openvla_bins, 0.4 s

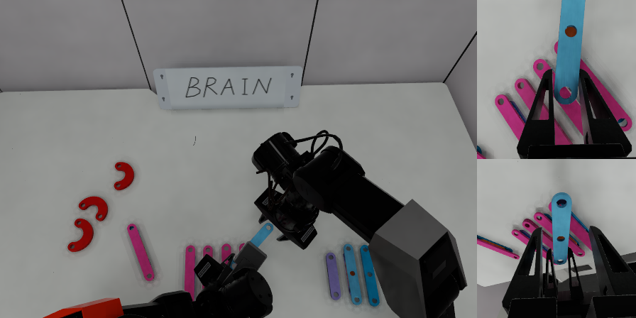R 64 134 763, -27 41 87, 73 68 -10, 40. L -7 207 773, 26 -25 93, 78 62 -5, 21. Camera 847, -1 -48 -87

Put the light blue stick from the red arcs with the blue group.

120 136 152 129 126 131 92 128 128 128 128 128 128 18
